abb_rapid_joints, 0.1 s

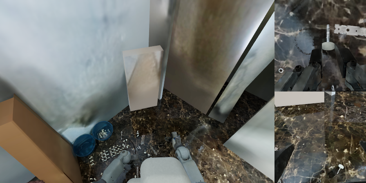R joints -69 68 20 101 22 -33 6, 552 -221 245, 82 10 -56, 13 -99 1, 101. L joints 53 -58 13 -84 30 34 57, 336 137 32, 3 -20 -98, -99 -14 -1, 20. Camera -55 69 1545, 67 1 -74, -3 -100 -3
T_ROB_R: MoveAbsJ [-68.8,68.4,19.9,101.3,22.3,-33.2,6.4], vmax, fine, tool0;
T_ROB_R: g_MoveTo 101.4;
T_ROB_L: MoveAbsJ [53.5,-58.1,13.0,-84.5,30.0,33.6,57.3], vmax, fine, tool0;
T_ROB_L: g_MoveTo 20.1;

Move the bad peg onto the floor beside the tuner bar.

T_ROB_L: MoveAbsJ [52.6,-58.2,13.1,-83.9,30.0,33.0,58.0], vmax, fine, tool0;
T_ROB_L: g_MoveTo 13.7;
